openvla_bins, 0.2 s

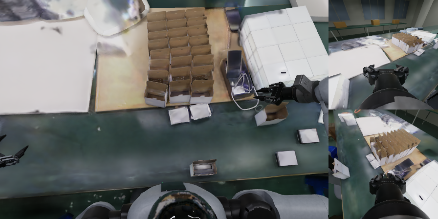R 394 -64 1012, -51 -3 86, 41 -89 22, 27. L -575 119 928, 34 -55 76, 91 39 -12, 102. Camera 1178, 0 -30 -95

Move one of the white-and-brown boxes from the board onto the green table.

89 118 139 122 136 100 65 128 128 128 128 128 128 255
